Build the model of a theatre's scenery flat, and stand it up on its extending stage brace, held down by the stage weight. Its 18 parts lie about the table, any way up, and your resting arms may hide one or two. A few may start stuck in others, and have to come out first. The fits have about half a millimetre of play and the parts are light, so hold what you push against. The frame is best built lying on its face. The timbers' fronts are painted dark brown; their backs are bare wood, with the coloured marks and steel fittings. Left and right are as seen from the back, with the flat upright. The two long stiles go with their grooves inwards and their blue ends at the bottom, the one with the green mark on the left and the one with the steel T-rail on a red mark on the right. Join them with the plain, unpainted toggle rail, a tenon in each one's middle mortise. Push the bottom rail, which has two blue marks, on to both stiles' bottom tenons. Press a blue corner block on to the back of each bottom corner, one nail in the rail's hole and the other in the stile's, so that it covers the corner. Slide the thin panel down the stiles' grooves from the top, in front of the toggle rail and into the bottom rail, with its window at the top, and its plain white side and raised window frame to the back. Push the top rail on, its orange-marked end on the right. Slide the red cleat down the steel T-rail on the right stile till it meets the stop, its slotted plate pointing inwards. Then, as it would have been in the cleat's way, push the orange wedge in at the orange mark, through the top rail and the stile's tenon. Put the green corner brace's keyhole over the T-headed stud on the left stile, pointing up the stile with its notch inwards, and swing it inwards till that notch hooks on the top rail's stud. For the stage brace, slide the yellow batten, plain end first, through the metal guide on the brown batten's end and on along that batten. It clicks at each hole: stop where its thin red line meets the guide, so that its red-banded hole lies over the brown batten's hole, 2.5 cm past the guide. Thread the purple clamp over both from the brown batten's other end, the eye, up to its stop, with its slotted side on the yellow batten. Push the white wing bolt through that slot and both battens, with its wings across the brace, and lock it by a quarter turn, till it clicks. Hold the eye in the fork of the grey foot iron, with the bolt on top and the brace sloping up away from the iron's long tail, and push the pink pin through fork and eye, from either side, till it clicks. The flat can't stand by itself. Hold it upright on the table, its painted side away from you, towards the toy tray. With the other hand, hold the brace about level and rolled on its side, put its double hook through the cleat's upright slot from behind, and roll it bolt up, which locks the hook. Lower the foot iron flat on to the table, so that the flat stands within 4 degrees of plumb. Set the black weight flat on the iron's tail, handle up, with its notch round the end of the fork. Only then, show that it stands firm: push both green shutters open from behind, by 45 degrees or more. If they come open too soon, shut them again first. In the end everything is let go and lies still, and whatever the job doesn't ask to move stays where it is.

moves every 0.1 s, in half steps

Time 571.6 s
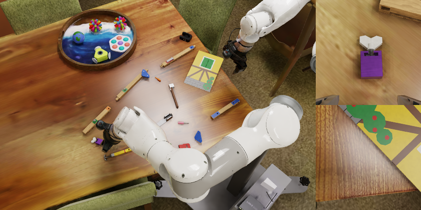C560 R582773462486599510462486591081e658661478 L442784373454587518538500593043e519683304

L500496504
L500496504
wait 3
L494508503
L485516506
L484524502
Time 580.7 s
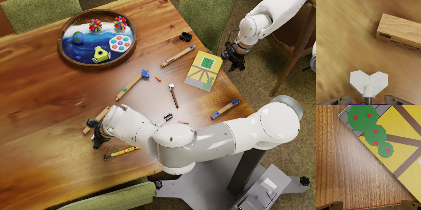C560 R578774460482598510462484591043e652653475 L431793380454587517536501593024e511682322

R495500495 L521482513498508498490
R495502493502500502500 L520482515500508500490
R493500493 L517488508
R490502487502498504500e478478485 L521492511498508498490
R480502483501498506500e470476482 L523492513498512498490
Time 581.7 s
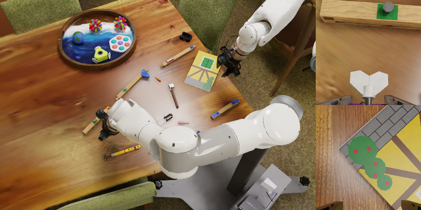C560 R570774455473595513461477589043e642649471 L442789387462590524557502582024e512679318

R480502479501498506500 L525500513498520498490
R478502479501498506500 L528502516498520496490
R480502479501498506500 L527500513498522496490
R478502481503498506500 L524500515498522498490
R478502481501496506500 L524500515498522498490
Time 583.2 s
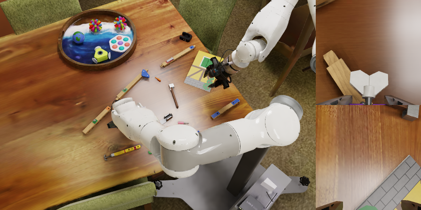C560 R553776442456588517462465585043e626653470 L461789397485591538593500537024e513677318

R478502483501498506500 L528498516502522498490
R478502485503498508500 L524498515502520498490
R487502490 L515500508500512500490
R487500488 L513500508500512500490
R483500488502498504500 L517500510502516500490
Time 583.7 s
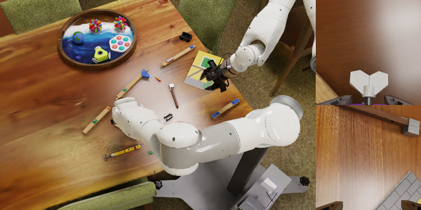C560 R550776439453586517462462584043e622655469 L466789400491591540597499524024e512676319

R483500490 L517500510502514500490
R487500490502498504500 L515500508502512500490
R485500492 L517498510502512500490
R487500490502500504500 L515498508502512500490
R487500492 L513500508502510500490
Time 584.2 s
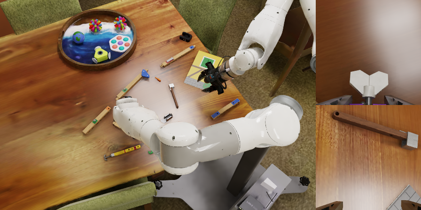C560 R546776437449584518463459583043e619656468 L469789402495590543599499513024e512675320

R491502491500498504500 L511500505502510500490
R489500495 L513500508502510498490
R492500497 L511500505500508498490
R493500495502500502500 L508502503500506500490
R493500495 L508502503500506500490
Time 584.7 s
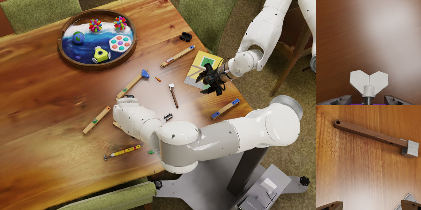C560 R544776435447583518463458583043e617657467 L471789403498590544600499506024e512675320

R495500493 L510502503500506500490
R494500497 L508502503
R494500497502500502500 L508502501500504500490
R494500497 L508502501500506500490
R495500495 L510502503502506498490
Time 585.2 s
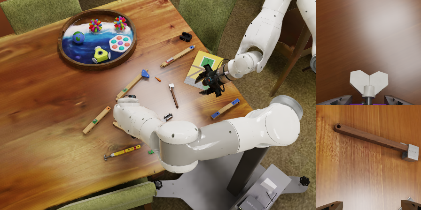C560 R543776434447582519463457583043e615658467 L473789404500589545600499502024e512675321

R495500495500500502500 L508502503
R494500497 L506502501500504500490
R494500497 L506502501
R492500497 L508502501500506500490
R495500495500498502500 L508500503
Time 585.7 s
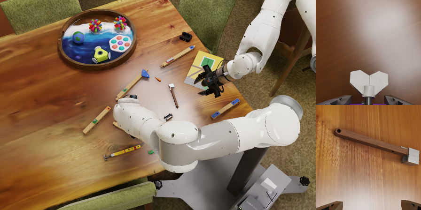C560 R542776434446582519463457583043e614658466 L474789404501589546600499499024e512675321

R495500495 L508502503500504500490
R496500498502500502500 L506502503500504500490
R496500498 L508502503500506500490
R498500496 L506502501
hold
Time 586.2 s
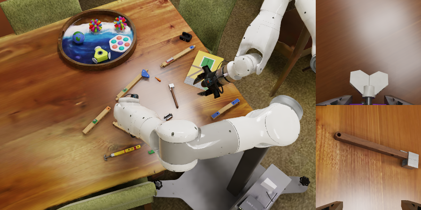C560 R541776433445581519464456582043e613659466 L475789405503589546600499495024e512675322

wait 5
R491502495500500504500 L511500505502508500490
R481502488501498506500 L521500511506518501490
R478502485503496506500 L527500513506520501490
R476500485503498506500 L525502511504520500490
R478494485503498506500 L527500513506520501490
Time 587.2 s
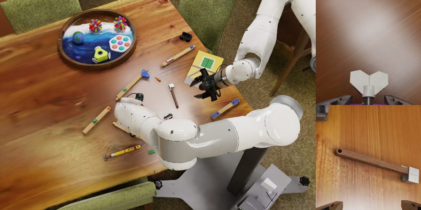C560 R536777430441578520465453581043e609661464 L480789408510587549598501479024e512675323

R480486485501498506500 L523500513506520501490
R479484487501498508500 L525500513506520501490
R479484487503498508500 L523500513506520503490
R480484485503498506500 L524498515508520503490
R480482485503498506500 L524498515508518501490
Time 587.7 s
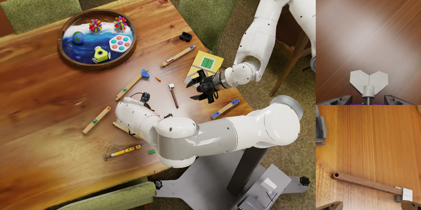C560 R532773426436574520466449579043e606662462 L486789411517584551593504463024e511676324

R487490492 L526498515508518501490
R496498498 L524498517508520503490
L524498517510520503490
L522498517510518503490
L522498515510518503490
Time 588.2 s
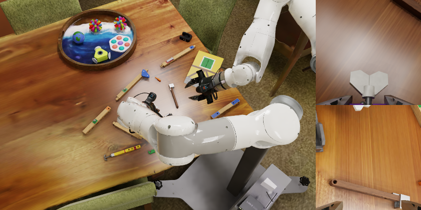C560 R530772425435573520467448579043e605662461 L494789414525580554584509446024e510677326

L522496517510518503490
L520498517510518503490
L522498519510518503490
L522498517512518503490
L522496517512518503490
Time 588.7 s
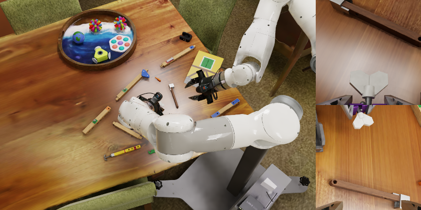C560 R530772425435573520467448579043e605662461 L500789418533576556573517434024e510678328

L520498517512516503490
L520496521512516503490
L520498517512516503490
L522496519514518504490
L522498517512518503490
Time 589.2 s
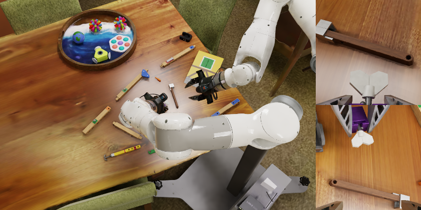C560 R530772425435573520467448579043e605662461 L506789421540571557561526425024e509680331

L520498517512516503490
L510496513508508501490
L511498511506508501490
L514496514510512503490
L514496514510510503490
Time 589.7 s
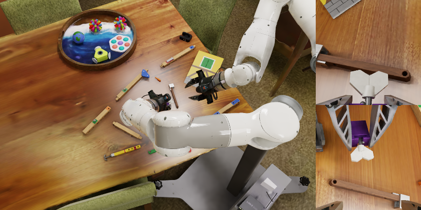C560 R530772425435573520467448579043e605662461 L510789423545568558552533421024e509682333

L511492511508508501490
L509488511508508501490
L507490511508508503490
L507490511508506503490
L507490511508506501490
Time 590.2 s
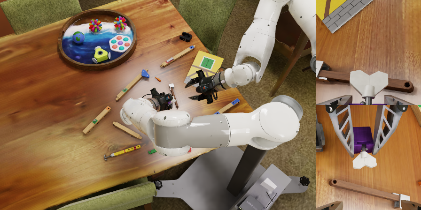C560 R530772425435573520467448579043e605662461 L513788425549565558545538420024e509682334

L509490509508506501490
L505492509506504503490e501510490
L507490509506504501490e501510490
L507490507506504501490
L505492507504504500490
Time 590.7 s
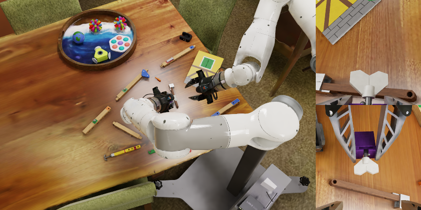C560 R530772425435573520467448579043e605662461 L515786426551563559541542419024e509684333

L503492506
L503494506504502500490
L503494506
L503494506504502500490
L503492506504504500490e501512492
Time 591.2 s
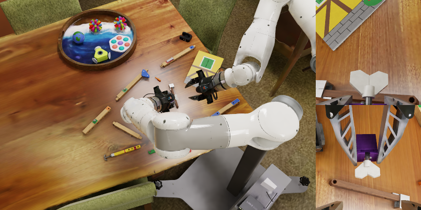C560 R530772425435573520467448579043e605662461 L516786426552562558539544419024e509684333

L503492506e501512490
L499492508504502500490
L503492506506502501490
L501496506
L503492506504502500490
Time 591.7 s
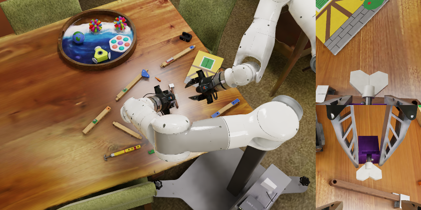C560 R530772425435573520467448579043e605662461 L516785427553561559537546419024e509686332

L505492507
L503492506504504500490
L503494506
L499496506e501510492
L499496506e501510490
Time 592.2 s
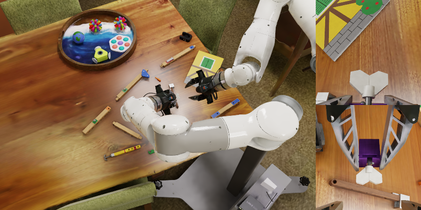C560 R530772425435573520467448579043e605662461 L517785427554560558535547419024e509687332

L497494506
L498496504
hold
hold
hold
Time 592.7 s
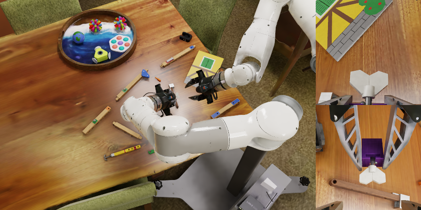C560 R530772425435573520467448579043e605662461 L517784428554560559535548419024e509687331

hold
hold
hold
R494508503
R487516507500498504500
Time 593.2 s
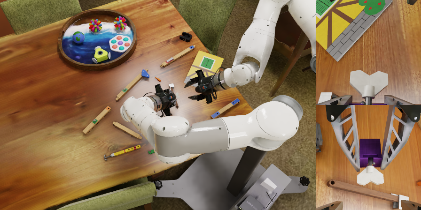C560 R529773426434572520467448579043e605662461 L517784428554560559535548419024e509687331

R492514503
R496516503
R488516503500498502500
R490514503
R494514501500498502500
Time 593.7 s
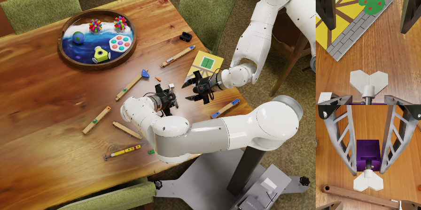C560 R527776428432570520468447578043e604665462 L517784428554560559535548419024e509687331

R492514501
R496512502
R496506500
R496506498
R496508498500498502500
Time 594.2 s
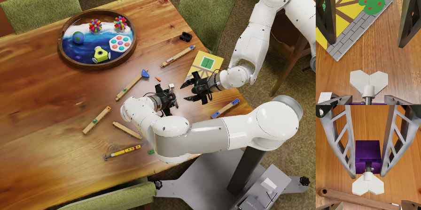C560 R525778428431570519468447578043e603667462 L517784428554560559535548419024e509687331

R496508500
R498508500
R496506500
R496506498
R496506500
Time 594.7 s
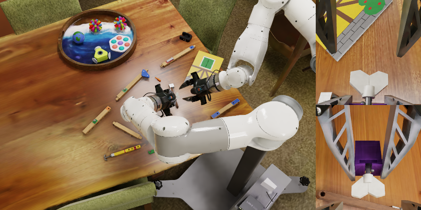C560 R524779429430569519468446578043e602668461 L517784428554560559535548419024e509687331

R496506498
R496506500
R496506498
R496506500
R496508498
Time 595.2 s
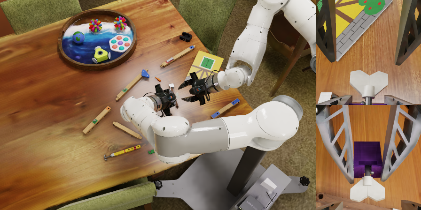C560 R523780429430569519468446578043e602669461 L517784428554560559535548419024e509687331

R496506498
R498504496
R498504498
R498506498
R498504498
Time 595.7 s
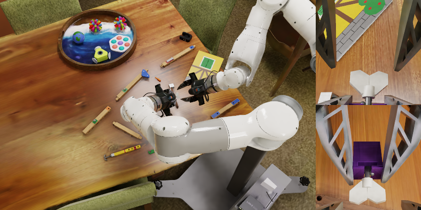C560 R522781429430569519468446578043e601670461 L517784428554560559535548419024e509687331

R498504498
R496504498
R496506498
R498506498
R498506498
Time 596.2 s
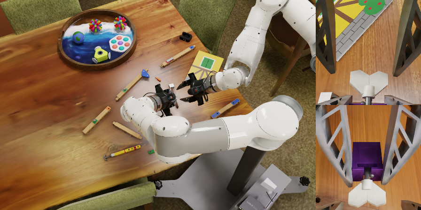C560 R521782430430569519468446578043e601670461 L517784428554560559535548419024e509687331

R498504496
R498504496
R496504498
R496504498
R498504498
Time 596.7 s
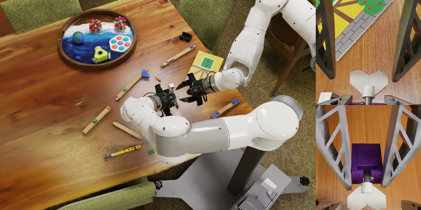C560 R521782430430569519468446578043e601671461 L517784428554560559535548419024e509687331

R500504496
R500502496
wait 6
R500502498
R500502498500500502460
R500500500500500502460
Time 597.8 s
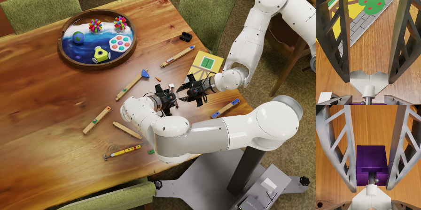C560 R520783429430569519468446578027e600671461 L517784428554560559535548419024e509687331

R502502502502500500472
R502502500502500500473
R502500500500500500473
R502500500500500500473
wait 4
R500500500485502494490
